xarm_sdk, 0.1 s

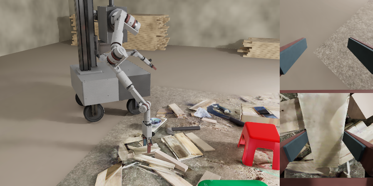R 21 -771 37, 0 -1 -100, -7 -100 1, 69. L 646 395 238, 75 1 -66, 0 -100 -2, 78. Base. Camera -604 -2114 972, 37 86 -34, 92 -39 0
right.set_servo_cartesian([20.5, -770.6, 36.7, 179.3, -0.1, -4.1])
right.set_gripper_position(749)
left.set_servo_cartesian([645.6, 395.4, 238.1, -178.5, -48.5, -1.2])
left.set_gripper_position(850)
base.move(0.0, 0.0, 0.0)

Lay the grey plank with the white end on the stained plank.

right.set_servo_cartesian([21.3, -770.8, 48.5, 179.3, -0.1, -4.1])
right.set_gripper_position(557)
left.set_servo_cartesian([645.4, 395.5, 238.0, -178.5, -48.5, -1.3])
